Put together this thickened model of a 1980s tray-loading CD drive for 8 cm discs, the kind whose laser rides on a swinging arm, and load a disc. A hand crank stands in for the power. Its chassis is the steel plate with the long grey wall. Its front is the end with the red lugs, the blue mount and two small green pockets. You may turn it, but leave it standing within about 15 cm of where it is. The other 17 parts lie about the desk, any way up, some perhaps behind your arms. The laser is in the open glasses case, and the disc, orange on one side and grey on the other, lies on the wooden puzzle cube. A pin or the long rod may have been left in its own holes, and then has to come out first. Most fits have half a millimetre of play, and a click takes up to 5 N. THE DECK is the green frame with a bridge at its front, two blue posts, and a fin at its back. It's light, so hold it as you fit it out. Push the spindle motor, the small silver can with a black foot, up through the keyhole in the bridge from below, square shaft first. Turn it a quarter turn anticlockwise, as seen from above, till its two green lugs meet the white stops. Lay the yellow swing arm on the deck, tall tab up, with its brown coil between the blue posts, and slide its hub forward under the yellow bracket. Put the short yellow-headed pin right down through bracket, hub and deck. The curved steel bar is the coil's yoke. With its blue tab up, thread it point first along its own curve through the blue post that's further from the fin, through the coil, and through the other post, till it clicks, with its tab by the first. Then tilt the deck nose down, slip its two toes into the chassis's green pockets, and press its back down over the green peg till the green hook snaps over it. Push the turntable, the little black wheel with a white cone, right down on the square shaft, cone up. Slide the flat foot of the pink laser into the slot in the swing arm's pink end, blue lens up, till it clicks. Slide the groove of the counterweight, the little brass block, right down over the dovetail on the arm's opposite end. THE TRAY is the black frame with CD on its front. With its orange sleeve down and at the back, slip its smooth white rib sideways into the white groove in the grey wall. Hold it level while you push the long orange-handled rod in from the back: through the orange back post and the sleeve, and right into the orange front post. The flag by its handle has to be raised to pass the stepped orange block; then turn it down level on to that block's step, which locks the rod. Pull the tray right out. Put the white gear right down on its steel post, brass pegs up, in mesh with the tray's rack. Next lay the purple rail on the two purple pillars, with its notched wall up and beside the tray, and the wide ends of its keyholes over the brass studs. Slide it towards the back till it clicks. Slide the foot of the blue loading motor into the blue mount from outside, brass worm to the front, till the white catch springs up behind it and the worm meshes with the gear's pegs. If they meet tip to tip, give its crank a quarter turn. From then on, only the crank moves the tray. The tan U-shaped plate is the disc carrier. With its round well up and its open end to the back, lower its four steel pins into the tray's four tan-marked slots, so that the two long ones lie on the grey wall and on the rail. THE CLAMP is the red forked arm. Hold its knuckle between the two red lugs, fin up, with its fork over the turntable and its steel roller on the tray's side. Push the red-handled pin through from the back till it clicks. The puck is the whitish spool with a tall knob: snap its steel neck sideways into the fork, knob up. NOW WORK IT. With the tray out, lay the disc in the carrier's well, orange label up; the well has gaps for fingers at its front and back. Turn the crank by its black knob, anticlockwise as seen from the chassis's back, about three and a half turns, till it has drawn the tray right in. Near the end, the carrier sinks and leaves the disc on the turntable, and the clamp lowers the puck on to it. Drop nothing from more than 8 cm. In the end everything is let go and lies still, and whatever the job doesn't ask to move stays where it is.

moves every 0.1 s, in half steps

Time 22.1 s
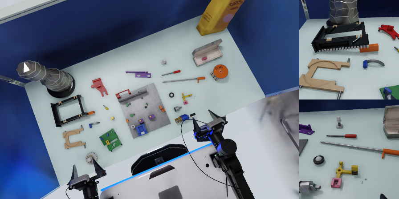C581 R563716267458527586591511541088 L424713211464524590593502537088

R496498500495506502500
R492498503488512504500
R491490507481522510460
R491484512478530513460
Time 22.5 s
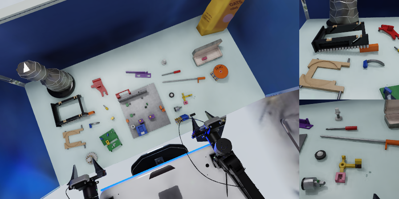C581 R560717266461535585592515536074 L424713211464524590593502537088

R490482513475534514464
R490484513475536516483
R489486513475536516494
R489492511473536515500
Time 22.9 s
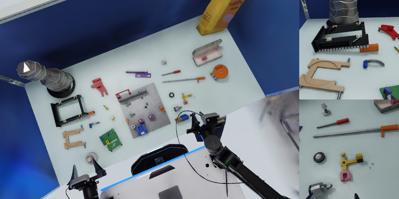C581 R556715268475549583595527513038 L424713211464524590593502537088

R490492509473536513500
R489492506472534512500
R489494506472534512500
R489494506472534512500
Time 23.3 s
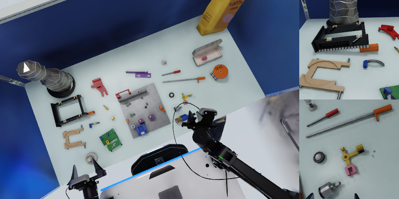C581 R553713269485561577594534492038 L424713211464524590593502537088

R492498505472534511500
R490498505472532511500
R489504502470532510500
R487510501470530512500
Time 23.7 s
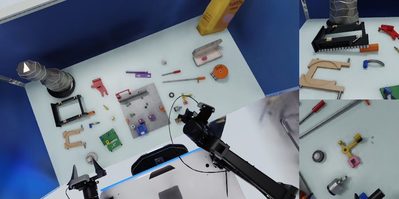C581 R549713271495575565586536465038 L424713211464524590593502537088

R487516499470530512500
R487520501470530512500
R485520500470532510500
R485522500469532509500
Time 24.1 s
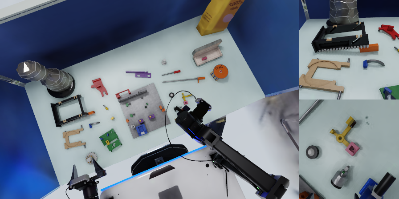C581 R545716272499586550575534443038 L424713211464524590593502537088

R486522499469530509500
R487522499470530510500
R486520499470530510500
R485520500470530510500
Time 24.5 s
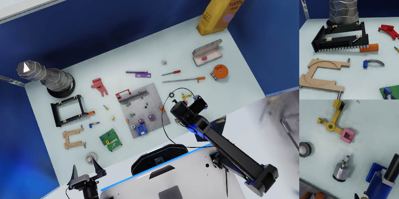C581 R541720273500594533561526425038 L424713211464524590593502537088

R486520499469530509500
R486520497469530509500
R489520496471526508500
R491518495476522506500
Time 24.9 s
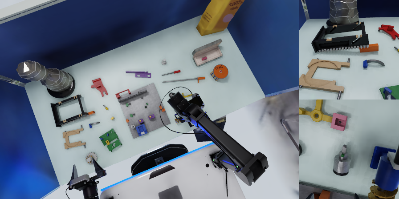C581 R537724274498599516545515412038 L424713211464524590593502537088

R493516495481516503500
R498508495489510502500
R501508496492506499500
R503510497494506498500
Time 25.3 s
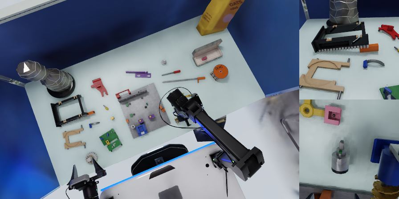C581 R536726274496599509540510409038 L424713211464524590593502537088

R504516495494506500500
R503516497494506500500
R503510497496504499500
R504504495
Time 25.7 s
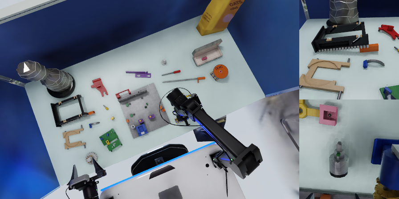C581 R535728274496600507537508408038 L424713211464524590593502537088

R504500495
R506500496
R506500496
R506500496
R506500496
R505500498
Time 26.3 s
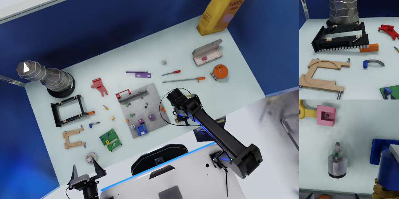C581 R536728273496600507537508407038 L424713211464524590593502537088

R504500500
hold
hold
hold
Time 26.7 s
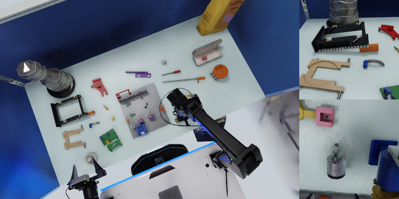C581 R536728273497600507537508407038 L424713211464524590593502537088

hold
R500512500506500502500
R497524501512502502500
R493532506517502505500
R490532509519502507500
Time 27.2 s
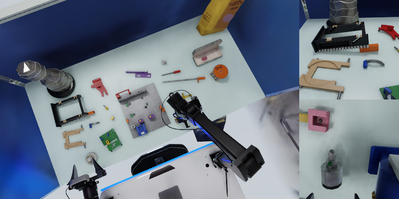C581 R536733273496599513536514408038 L424713211464524590593502537088

R491524512515502506500
R489520511509502504500
R492518510507502503500
R495518507
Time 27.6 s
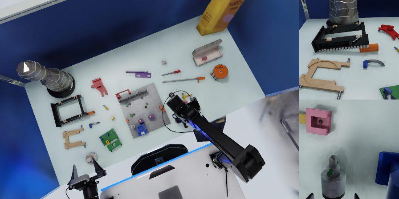C581 R536737274494598519535519408038 L424713211464524590593502537088

R495516507
R495516507
R495518507
R498518506
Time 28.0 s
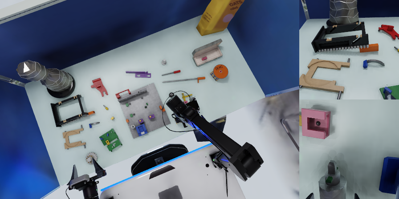C581 R535740274494598519535520408038 L424713211464524590593502537088

R498512506
R497506503
R497504501502500501461
R499504502502500501461
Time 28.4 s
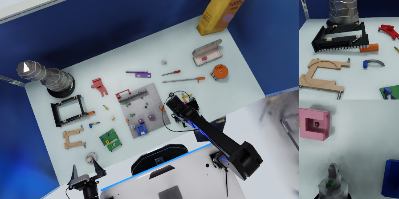C581 R535740274494598520535520408024 L424713211464524590593502537088

R499504502500500500476
R499502504500500500476
R499502502500500500476
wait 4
R497488501
R500472500
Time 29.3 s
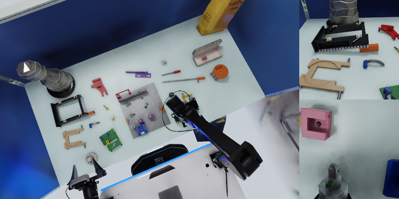C581 R535740275494598520535521409024 L424713211464524590593502537088

R510454502500498500490
R518442503498496499490
R542454512497488497490
R561470515495482496490
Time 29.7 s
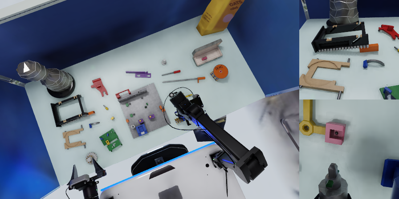C581 R538733277494598520536521409024 L424713211464524590593502537088

R548484508494484498490
R548490510494482498490
R557496514494478500490
R569496521494478498490
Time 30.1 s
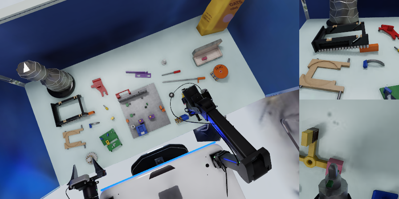C581 R551731281494599516546517413024 L424713211464524590593502537088

R567496520494474498490
R567496522494474498490
R567496522494474498490
R565498521494474498490
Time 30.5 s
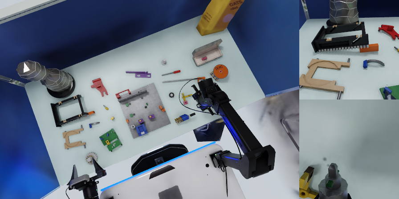C581 R565732286495599512557513419024 L424713211464524590593502537088

R565498521494474500490
R564498523494474500490
R566498524494474500490
R564498523494474498490
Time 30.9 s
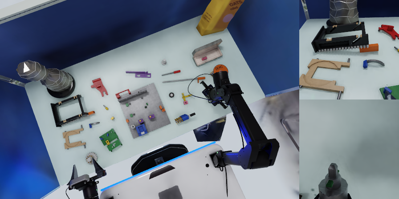C581 R578732291495600508567509426024 L424713211464524590593502537088

R559498519494476498490
R548506514496478500490
R539512511496482500490
R531512510497486501490
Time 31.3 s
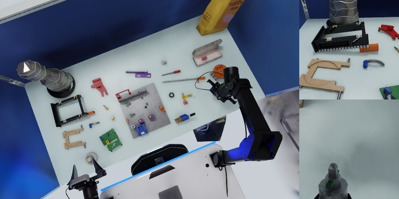C581 R588735294496600504575506434024 L424713211464524590593502537088

R516504508499490502490
R508506507501494503490
R502510505
R501512503
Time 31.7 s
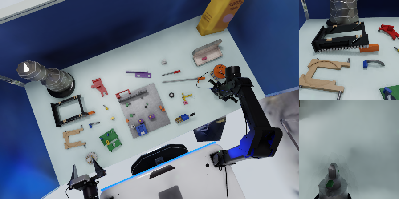C581 R590737295496600504577506436024 L424713211464524590593502537088

R500512500499496502490
R500508500
R498508499
R498510499
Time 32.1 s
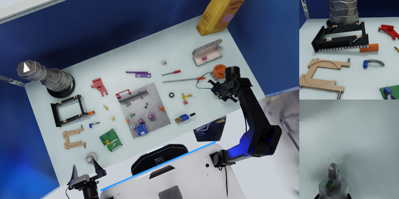C581 R591740296496600503577506437024 L424713211464524590593502537088

R496510499
R496504499
hold
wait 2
R498500499501500503514
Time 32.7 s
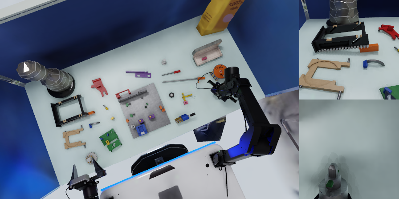C581 R591741296496600504577506437025 L424713211464524590593502537088

R498500499501500503509
R498500499499500502507
hold
hold
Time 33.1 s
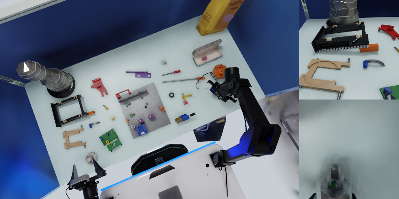C581 R590741296495600504577506437033 L424713211464524590593502537088

hold
R500490500
R502480501
R503462497
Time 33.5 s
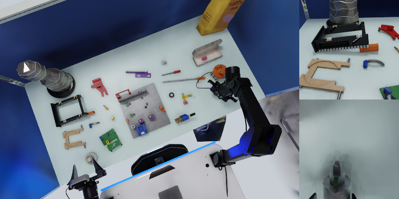C581 R590739296495600503577506437033 L424713211464524590593502537088

R504446495501500498500
R503440497
R504442495
R505466493
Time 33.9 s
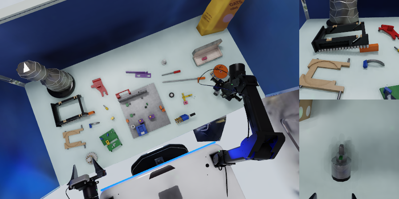C581 R591729296495600504577507437033 L424713211464524590593502537088

R504484495
R501496496
hold
hold
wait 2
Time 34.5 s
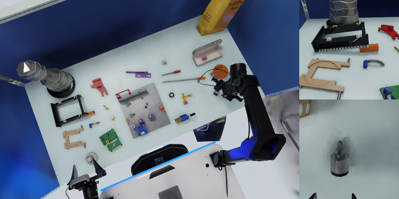C581 R591728295495600503577506437033 L424713211464524590593502537088

hold
hold
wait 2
R493492491503492499500 L506506522493496495500
R486484482508484497500 L516512543487492490500
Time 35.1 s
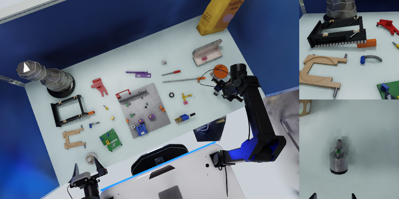C581 R590726294496600505579506439033 L426716214466530589593501536088

R478478474510478495500 L515504560485486490460
R476476473512474496500 L512496567489480489460
R478478474512474496500 L512496567490480487460
R478478474512474496500 L514500568488480487470
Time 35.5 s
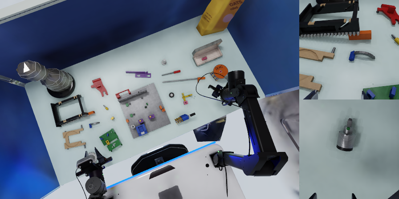C581 R586721288497599512587508452033 L431718226462545581590500543038

R478478474512474496500 L515506570486480486482
R477478476511474498500 L517510567484482485493
R477478476512474496500 L518512563482482485500
R476478473512472496500 L519518561481482484500
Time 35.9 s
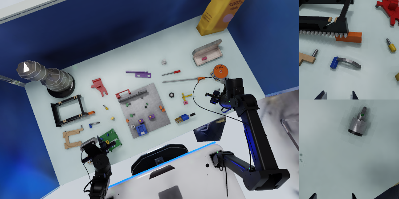C581 R582717283496598519594510467033 L435720240460557571586497551026

R476478473510474495500 L520520559480482486500
R476478473510474495500 L518520559477482487500
R475478471510472495500 L520520559477482487500
R477480472510474495500 L519522555477484487500
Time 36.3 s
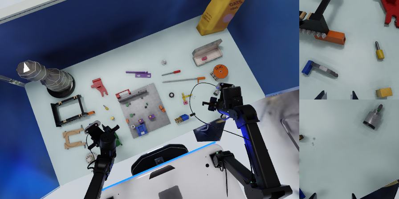C581 R577711278495596526598509484033 L440724253460570559581496559026

R477480472510474495500 L520522553475484486500
R477480472510474495500 L523522556475484486500
R477478472510474497500 L525522553476486484500
R474476468512470496500 L525524553476486484500
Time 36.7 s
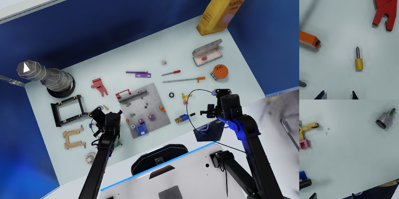C581 R573706272492594533600508501033 L444728267462581546575497566026

R472474468513470494500 L522522549475486486500
R478482474508476495500 L515516532480488490500
R481484478508478497500 L507510505487494495500
R481484478508478497500 L498502493494498500500
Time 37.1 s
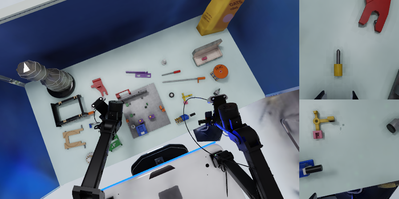C581 R569702267488592538598505518033 L447730273465587536571499570026

R478482479508478497500 L498498493
R483488483506484496500 L498498495
R487490489505488498500 L498498495
R490490492505490498500 L498498495
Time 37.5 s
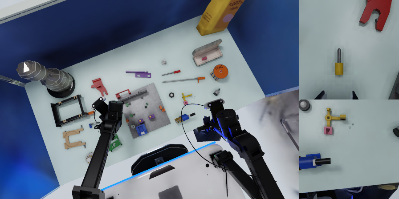C581 R566699263486590540596503528033 L447731273465587535571500570026

R490490494505490498500 L497498497
R490490494505490498500 L496498499
R490492494504490500500 L498496499
R490492494504490500500
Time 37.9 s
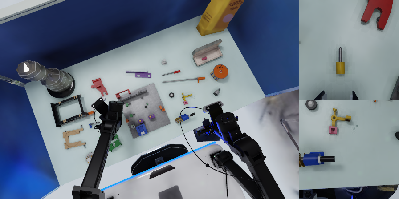C581 R564697261484589542594501533033 L447731272465587535571500570026

R493494497504492500500
R496498500
R497500503
R496502505
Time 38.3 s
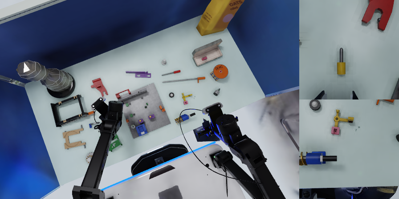C581 R564697260483589543593500535033 L447731272465587535571501571026

R496502505
R496502505
R499500504
hold
hold
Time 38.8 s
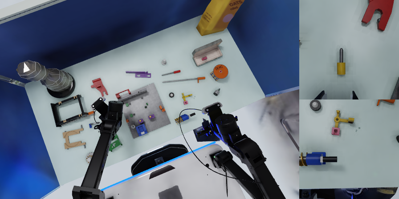C581 R564697261483589543593500536033 L447730272465587535571500571026

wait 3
L497512503
L492522505504498501500
L487534510
L486540509503500503500
L488534508
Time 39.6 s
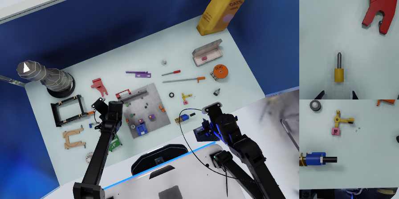C581 R564697261483589543593500536033 L445734274464585537570499571026

L488528508
L490526509
L492526505
L492524503499500502500
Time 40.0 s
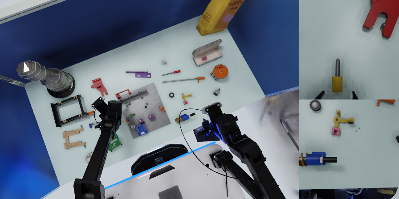C581 R564697261483589543593500536033 L444737275463585538570499571026

L492522505
L492524505
L492524505
L493518502
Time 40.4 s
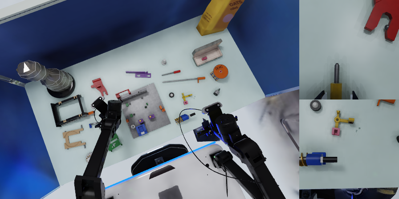C581 R564697261483589543593500536033 L443740276463585538570499572026

L496512500
L498508499500502500475
L498510499498502499475
L498508499498502499488
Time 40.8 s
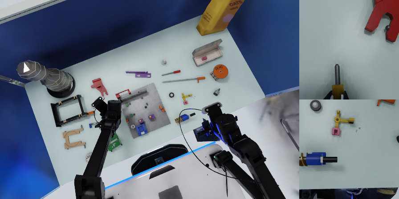C581 R564697261483589543593500536033 L443740276462584538570499572011

L498508499498502499491
L500508500498502499491
L503506499498500499491
L503506499
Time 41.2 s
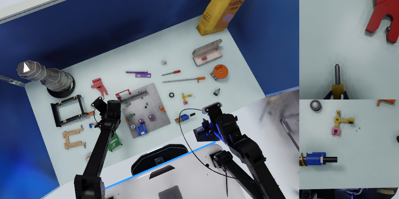C581 R564697261483589543593500536033 L442740276462584538570499571011

L501506498
L501506496
L501506496
L501506496
L501506496
L501504498
L501504498
L501504496
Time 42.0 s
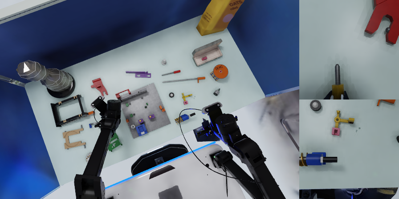C581 R564697261483589543593500536033 L442740276462584538570499571011

L501490496
L501478498
L505458491
L506440490504502501491
L518436477506502500491
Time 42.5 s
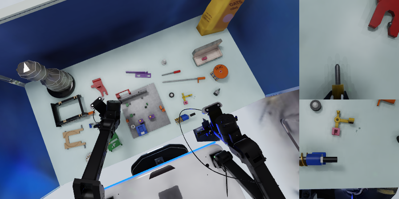C581 R564697261483589543593500536033 L443736274464586536571501571011

L532448463506506500491
L543472446504508501491
L544482442504508501491
L538484453506506502491
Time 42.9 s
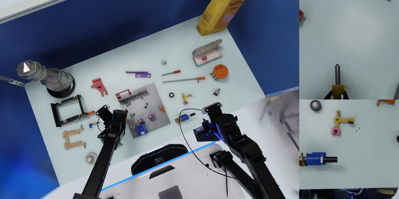C581 R564697261483589543593500536033 L452733262466587536575501566011

L536482456508504501491
L538482453508504501491
L538482453508504501491
L536486452507504503491
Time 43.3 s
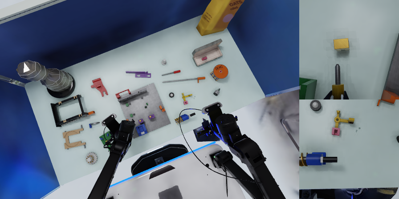C581 R564697261483589543593500536033 L459733253469587537578501563011

L536488452507504503491
L531490459506504502491
L525496469506502500491
L516502476506502502491
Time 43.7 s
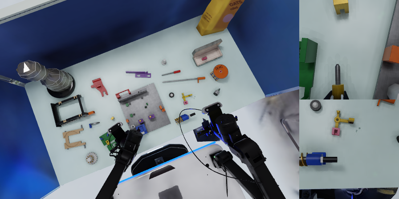C581 R564697261483589543593500536033 L466735243471588538581501559011

L514502482507502503491
L508494495510500502491
L503496503510498502491
L499500508510498502491
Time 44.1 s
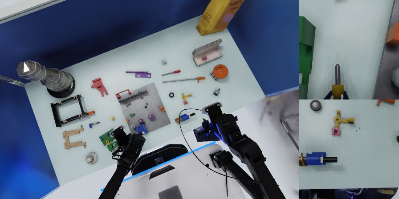C581 R564697261483589543593500536033 L468738239472588539582501558011

L500502506507498503491
L500504506507498503491
L500500506507498503491
L497500507507498503491
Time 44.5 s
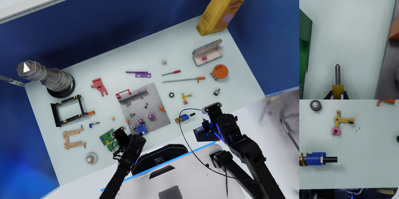C581 R564697261483589543593500536033 L469740238472588539582500558011

L496502509507498503491
L496502509506498502491
L498502506
hold
